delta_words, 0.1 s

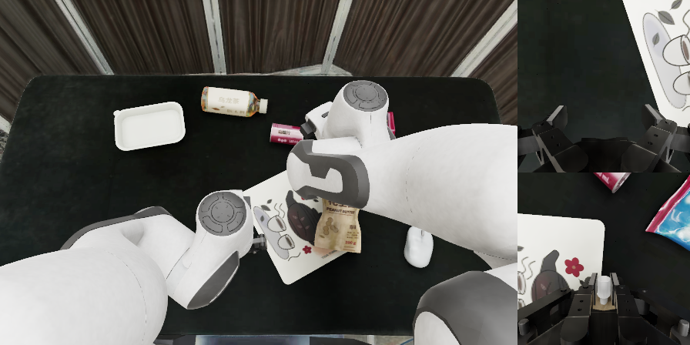R 171 786 312, 0 100 0, 85 0 53, 16. L -52 804 122, -1 100 -1, 99 1 10, 85. Camera 872, 1 93 37, 100 -1 0

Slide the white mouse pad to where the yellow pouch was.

R left 33 near 13 cw 6 close 15 L left 31 up 22 away 6 tipaway 0 open 1
